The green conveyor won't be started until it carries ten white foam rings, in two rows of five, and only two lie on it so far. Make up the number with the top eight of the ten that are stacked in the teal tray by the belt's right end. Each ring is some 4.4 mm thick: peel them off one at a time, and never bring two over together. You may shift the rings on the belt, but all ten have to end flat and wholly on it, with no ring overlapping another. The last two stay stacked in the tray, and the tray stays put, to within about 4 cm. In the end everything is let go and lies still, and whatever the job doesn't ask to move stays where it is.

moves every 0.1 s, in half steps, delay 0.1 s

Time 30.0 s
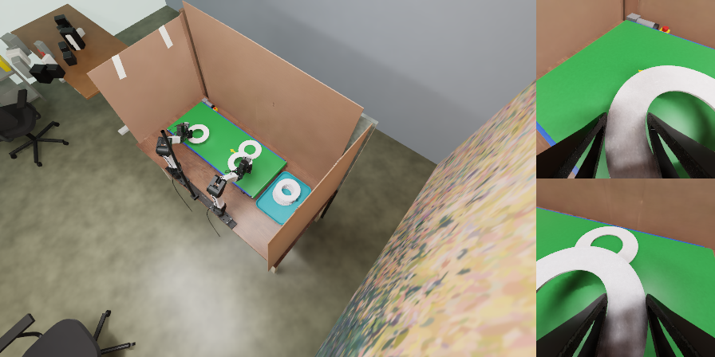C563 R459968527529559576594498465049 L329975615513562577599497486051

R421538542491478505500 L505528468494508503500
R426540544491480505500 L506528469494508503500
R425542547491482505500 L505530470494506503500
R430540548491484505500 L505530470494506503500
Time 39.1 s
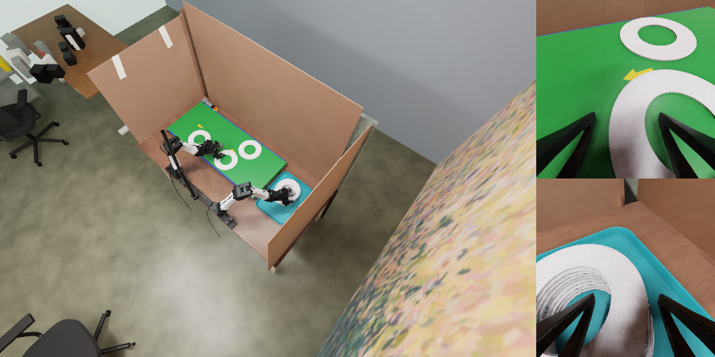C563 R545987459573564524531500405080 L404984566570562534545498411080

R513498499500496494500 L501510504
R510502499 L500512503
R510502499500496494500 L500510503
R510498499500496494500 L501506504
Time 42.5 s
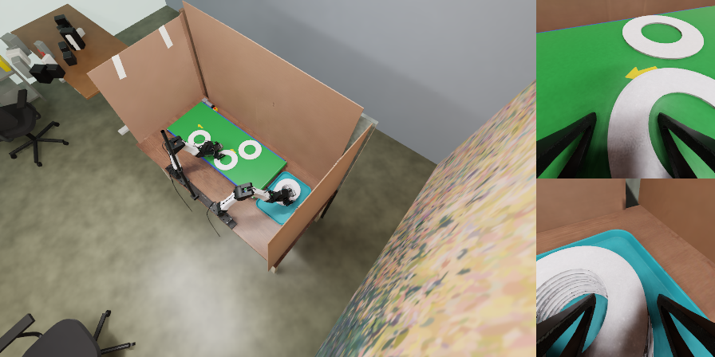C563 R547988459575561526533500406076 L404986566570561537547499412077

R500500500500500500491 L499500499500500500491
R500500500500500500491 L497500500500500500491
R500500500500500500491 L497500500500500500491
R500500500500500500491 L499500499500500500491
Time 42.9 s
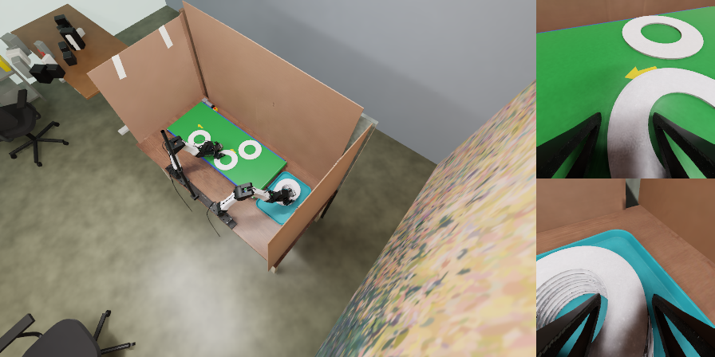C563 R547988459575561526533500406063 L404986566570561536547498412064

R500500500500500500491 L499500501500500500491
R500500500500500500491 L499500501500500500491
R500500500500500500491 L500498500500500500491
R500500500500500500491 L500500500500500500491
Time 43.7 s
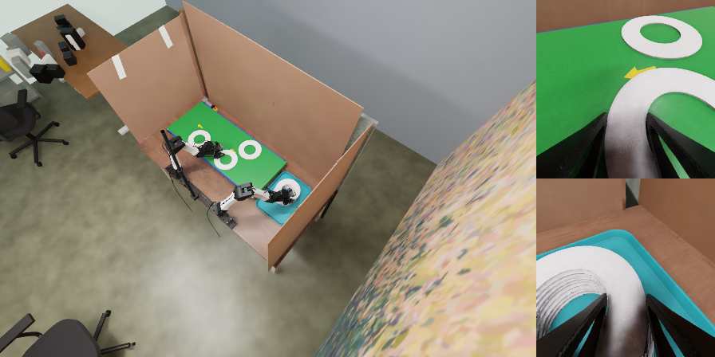C563 R547988459575561526533500406049 L404986566571561536547498412050

R500500500500500500506 L500500500500500500506
R500496500 L500498500
R500492500500500497500 L500494500
R500486500502500496500 L500490500501500499500
R500478500502500493500 L500486500502500496500
R500468500503500492500 L500482500503500494500
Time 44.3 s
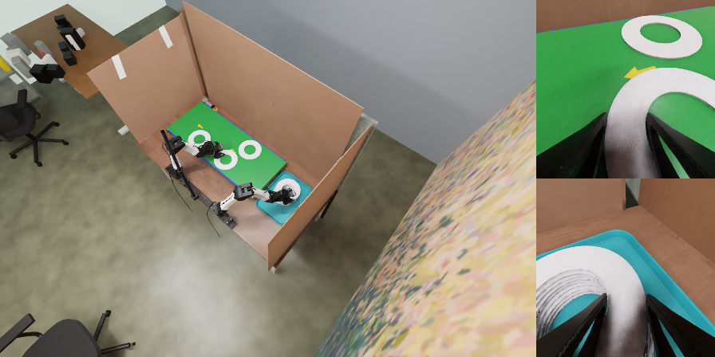C563 R547987459575561526533500406049 L404986566571561536547498412050

R497462500503500492500 L500476500504500493500
R494448500502500496500 L501464501506500492500
R493432498500500500500 L506454503504500490500
R490416507500500500500 L508438506504500493500
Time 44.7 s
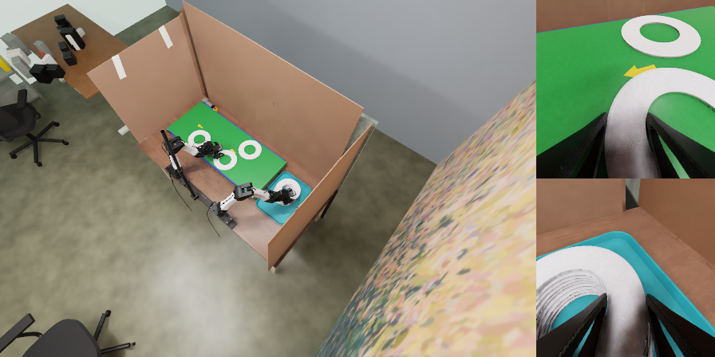C563 R547987459574562526533500406049 L403986566571561536547498412050

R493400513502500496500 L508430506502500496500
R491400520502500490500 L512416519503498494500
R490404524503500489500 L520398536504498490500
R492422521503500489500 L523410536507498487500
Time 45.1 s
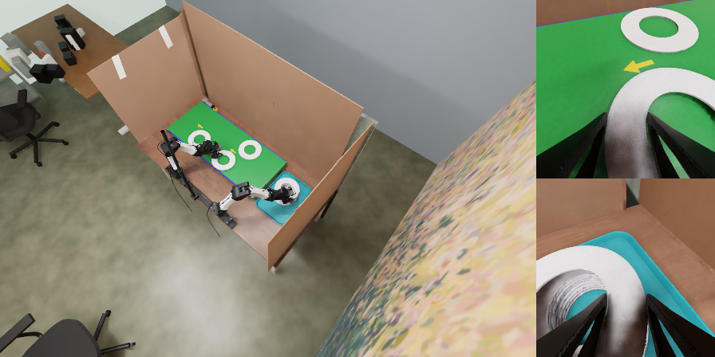C563 R545981458571565525533501406049 L400982564566567534547498412050

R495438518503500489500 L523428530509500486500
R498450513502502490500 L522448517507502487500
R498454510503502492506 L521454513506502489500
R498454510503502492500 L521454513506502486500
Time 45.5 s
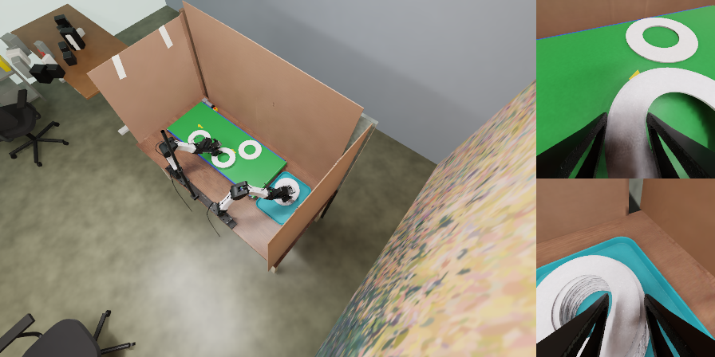C563 R544978460572565526534501406044 L400978566566566535548499412050

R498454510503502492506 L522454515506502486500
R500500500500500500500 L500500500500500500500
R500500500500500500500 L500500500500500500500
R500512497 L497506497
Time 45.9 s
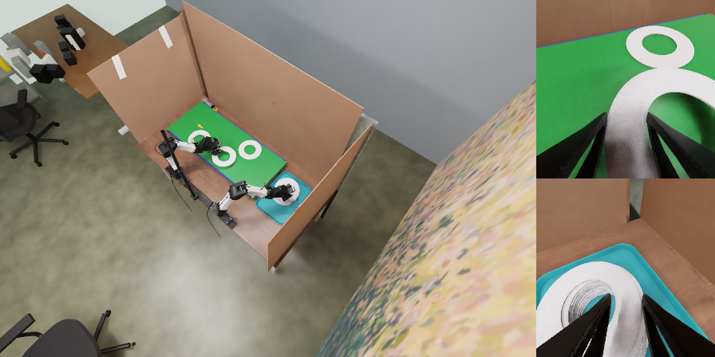C563 R544973461574562527533501406040 L402975568568564536548499412050

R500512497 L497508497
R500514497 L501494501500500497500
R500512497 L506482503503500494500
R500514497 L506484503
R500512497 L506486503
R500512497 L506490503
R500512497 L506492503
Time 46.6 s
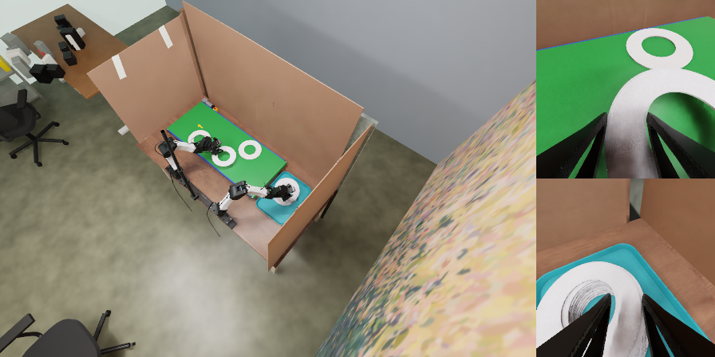C563 R544973461574562527533501406040 L402974568568563536548499412050

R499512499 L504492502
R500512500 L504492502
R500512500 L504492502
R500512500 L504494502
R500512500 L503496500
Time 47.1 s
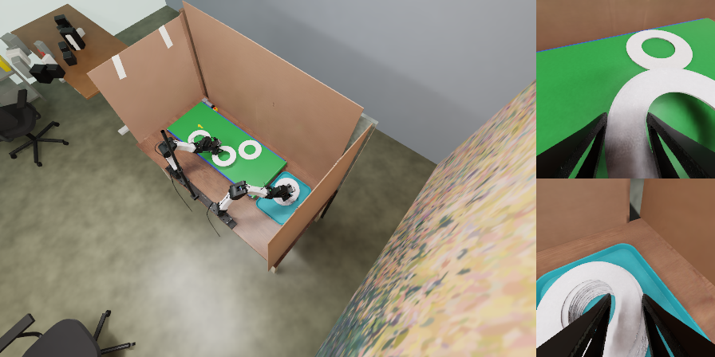C563 R544973461574562527533501406040 L402974568569562537548499412050

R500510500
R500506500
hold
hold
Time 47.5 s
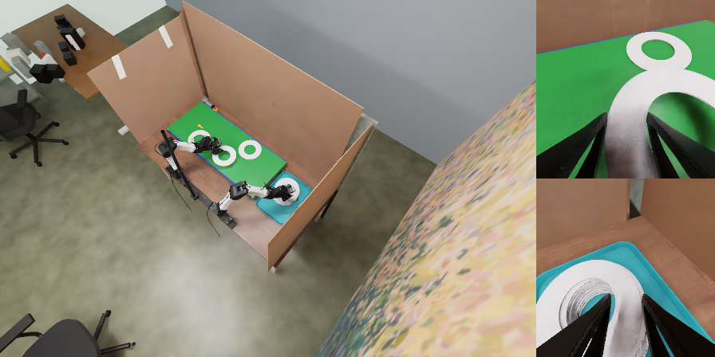C563 R544975461573563526533501406040 L402973568569562537548499412050

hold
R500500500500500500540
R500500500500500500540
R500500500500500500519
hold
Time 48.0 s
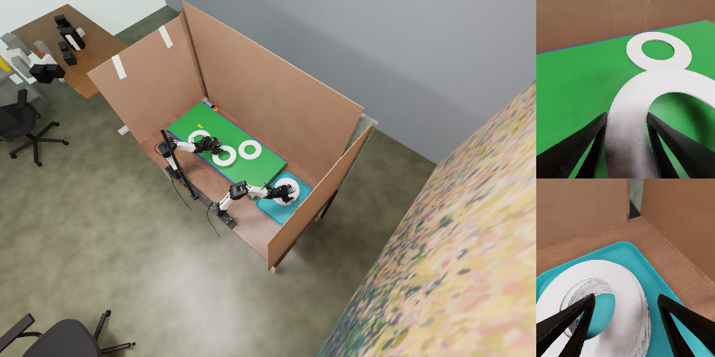C563 R544975461573563526533501406079 L402973568569562537548499412050

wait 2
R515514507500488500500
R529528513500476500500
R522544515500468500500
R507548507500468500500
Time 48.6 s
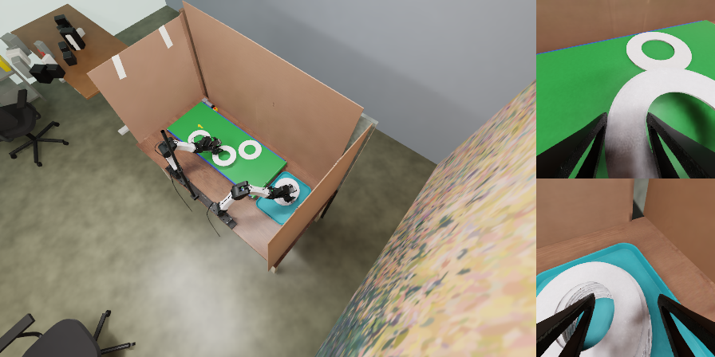C563 R547976462573563529536500407079 L402973568569562537548499412050

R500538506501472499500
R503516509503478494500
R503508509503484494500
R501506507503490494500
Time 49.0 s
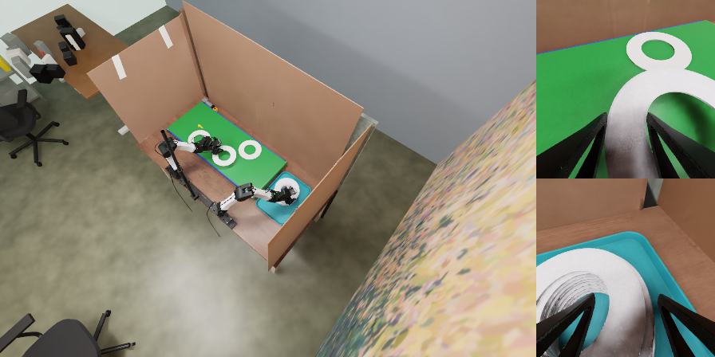C563 R548986462567564537548500412079 L402973568569562537548499412050

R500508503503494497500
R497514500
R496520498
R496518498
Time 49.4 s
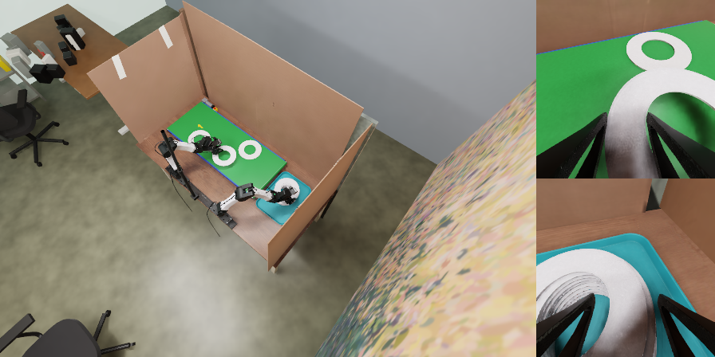C563 R549986463568563539550499413079 L402973568569562537548499412050

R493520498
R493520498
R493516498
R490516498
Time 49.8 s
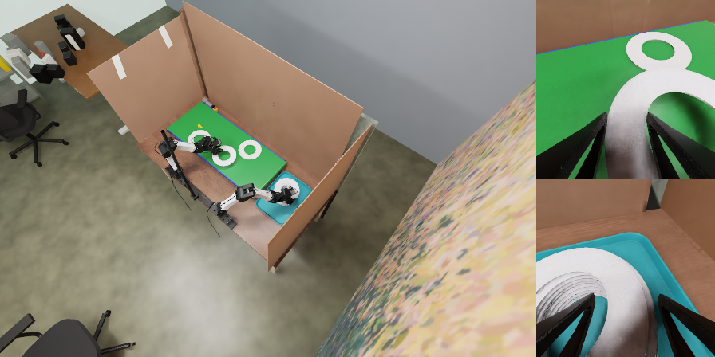C563 R549988463568562539550499413079 L402973568569562537548499412050

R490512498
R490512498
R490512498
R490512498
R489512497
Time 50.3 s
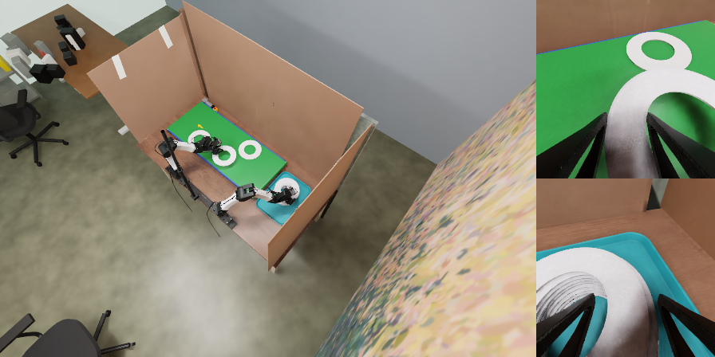C563 R549988463568562539550499414079 L402973568569562537548499412050

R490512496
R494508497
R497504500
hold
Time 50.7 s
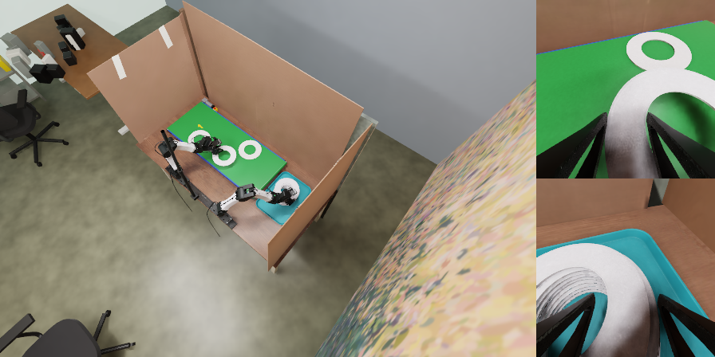C563 R548989463567562540551501414079 L402973568569562537548499412050

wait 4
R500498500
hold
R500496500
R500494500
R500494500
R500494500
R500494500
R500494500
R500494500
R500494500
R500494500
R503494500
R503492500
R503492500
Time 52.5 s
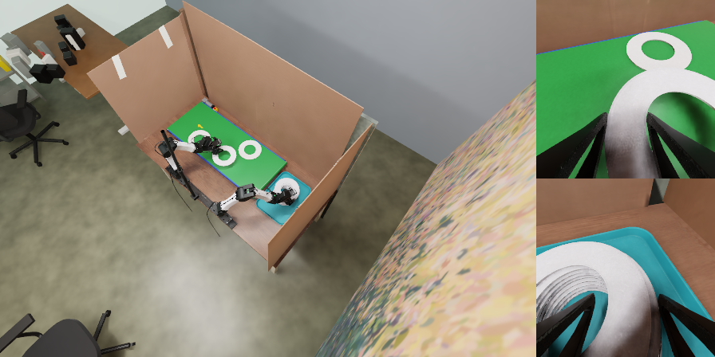C563 R548990463566563540551501414079 L402973568569562537548499412050

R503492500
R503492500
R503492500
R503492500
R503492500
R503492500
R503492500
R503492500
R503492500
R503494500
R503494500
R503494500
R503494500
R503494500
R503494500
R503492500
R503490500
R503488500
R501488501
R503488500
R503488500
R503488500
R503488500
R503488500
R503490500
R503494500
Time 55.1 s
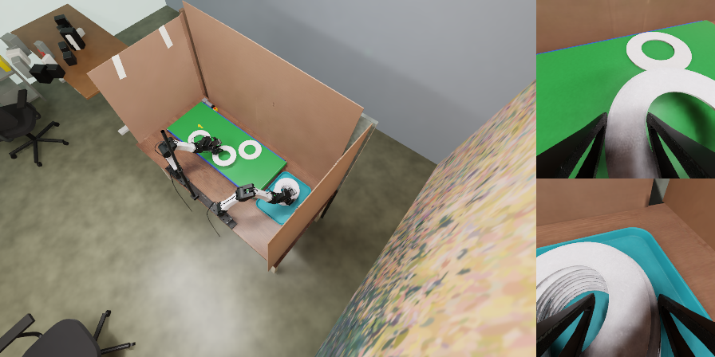C563 R548989463566563540551501414079 L402973568569562537547499412050

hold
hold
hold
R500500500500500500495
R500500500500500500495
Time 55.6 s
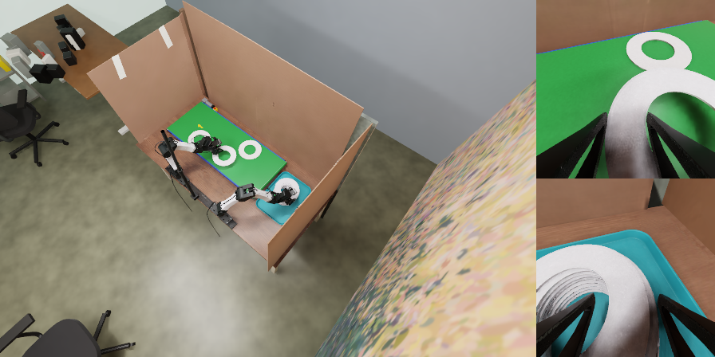C563 R548988463567563540551501414078 L402973568569562537547499412050

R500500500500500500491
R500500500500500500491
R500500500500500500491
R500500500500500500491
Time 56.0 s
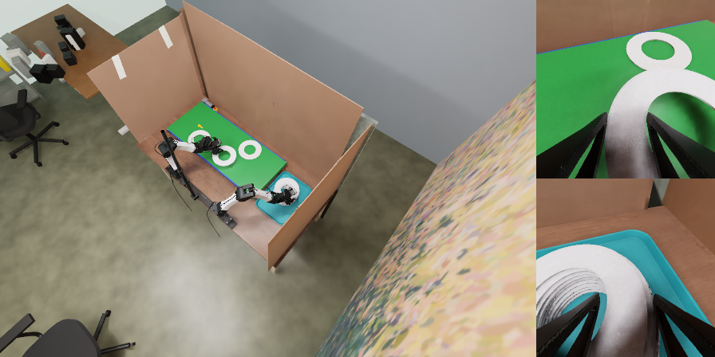C563 R548988463567563540551501414066 L402973568569562537547499412050

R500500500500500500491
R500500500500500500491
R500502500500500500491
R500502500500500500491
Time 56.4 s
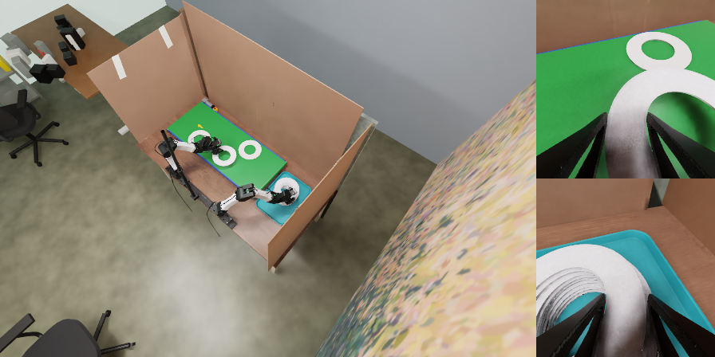C563 R548988463567563540551501414052 L402973568569562537547499412050

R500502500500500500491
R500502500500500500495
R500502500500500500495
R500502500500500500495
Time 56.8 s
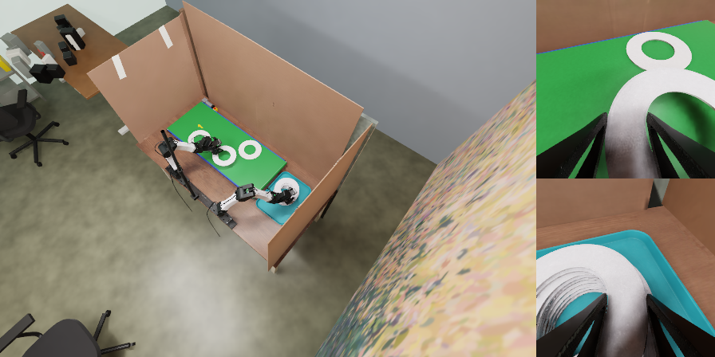C563 R548988463567563540551501414049 L402973568569562537547499412050

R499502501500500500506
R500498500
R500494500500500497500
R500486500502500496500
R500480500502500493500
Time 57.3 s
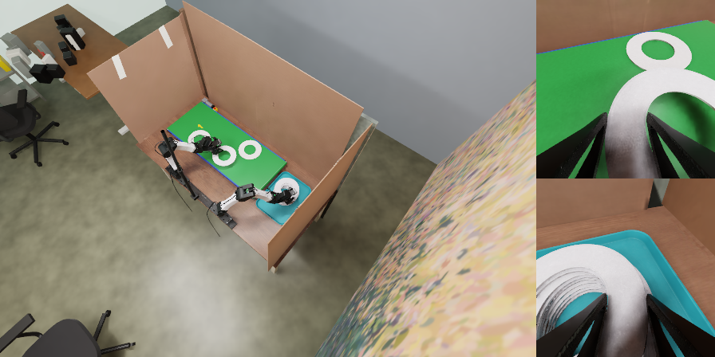C563 R548988463567562540551501414049 L402973568569562537547499412050

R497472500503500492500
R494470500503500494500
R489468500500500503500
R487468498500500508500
